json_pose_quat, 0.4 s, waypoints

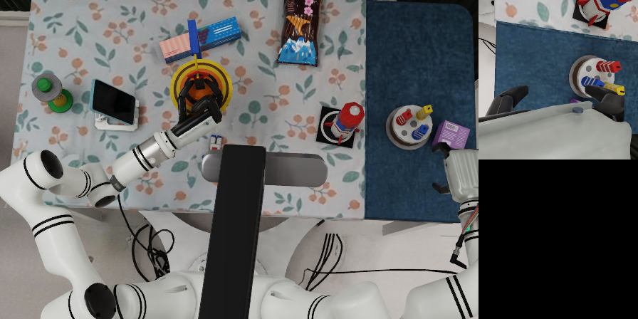R 328 -439 184, 23 30 -93, 96 8 26, 66, tips -3 59 131, -2 143 138, -12 91 82, -30 90 78, -49 95 76. L 470 88 271, 99 11 3, 11 -99 -3, 19, tips 15 77 132, 18 120 139, 22 87 83, 39 88 76, 57 95 71. Camera 70 -19 1449, 20 1 -98, 5 -100 0
{"right": {"position": [0.328, -0.439, 0.184], "rotation": [0.014, -0.652, -0.734, -0.189], "gripper": 0.066, "thumb": [-0.003, 0.059, 0.131], "index": [-0.002, 0.143, 0.138], "middle": [-0.012, 0.091, 0.082], "ring": [-0.030, 0.090, 0.078], "little": [-0.049, 0.095, 0.076]}, "left": {"position": [0.470, 0.088, 0.271], "rotation": [0.049, -0.695, -0.030, -0.717], "gripper": 0.019, "thumb": [0.015, 0.077, 0.132], "index": [0.018, 0.120, 0.139], "middle": [0.022, 0.087, 0.083], "ring": [0.039, 0.088, 0.076], "little": [0.057, 0.095, 0.071]}}

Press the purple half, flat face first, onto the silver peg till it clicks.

{"right": {"position": [0.328, -0.440, 0.185], "gripper": 0.073, "thumb": [-0.003, 0.060, 0.131]}, "left": {"position": [0.475, 0.090, 0.259], "rotation": [0.051, -0.696, -0.030, -0.715], "gripper": 0.000, "thumb": [0.015, 0.076, 0.132]}}
